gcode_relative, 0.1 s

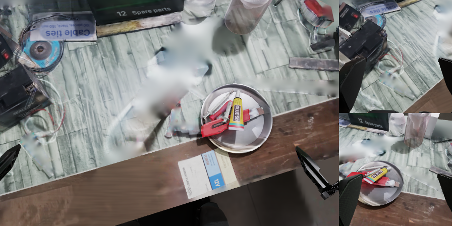R 239 -261 194, 81 45 -39, 49 -87 1, 82. L 219 290 190, 75 -28 -59, -31 -95 5, 82. Camera 159 1 713, 22 -1 -98, 3 -100 1

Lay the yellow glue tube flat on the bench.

T1 G91 G1 X0.6 Y3.1 Z-3.2 A-3.2 B1.5 C2.2 S54.8
